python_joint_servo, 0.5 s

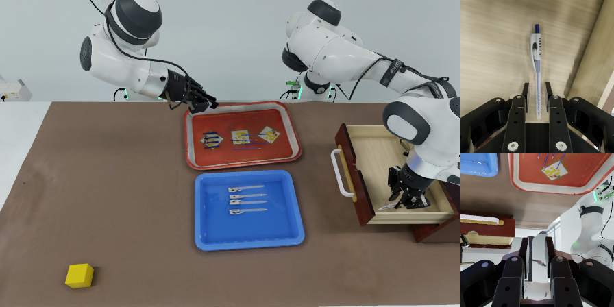R joints 9 -7 7 -119 56 105 73, 444 -64 294, -21 76 -62, -97 -26 0, 20. L joints 123 -60 -93 -89 -62 98 -70, 688 462 136, 9 4 -100, 97 24 10, 24. Camera 1049 -38 875, -59 3 -81, 2 100 2
right.servo_j([0.162, -0.117, 0.126, -2.069, 0.972, 1.831, 1.276])
right.gripper.move(0.020)
left.servo_j([2.149, -1.051, -1.623, -1.545, -1.076, 1.706, -1.216])
left.gripper.move(0.024)

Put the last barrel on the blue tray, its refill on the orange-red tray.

right.gripper.move(0.019)
left.servo_j([2.149, -1.051, -1.629, -1.553, -1.079, 1.719, -1.213])
left.gripper.move(0.022)
